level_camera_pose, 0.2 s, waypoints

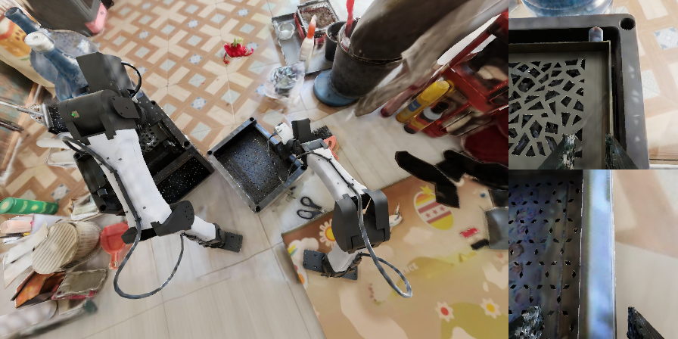R 46 669 348, -47 76 46, 76 8 65, 58. L -373 383 306, -49 73 48, 75 8 66, 22. Camera 777, -9 94 33, 100 10 0
R511667337453576546576508565058 L407596326451573548575508566022

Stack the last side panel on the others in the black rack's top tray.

R520652341454574549575503566058 L407596326451573547575508566022
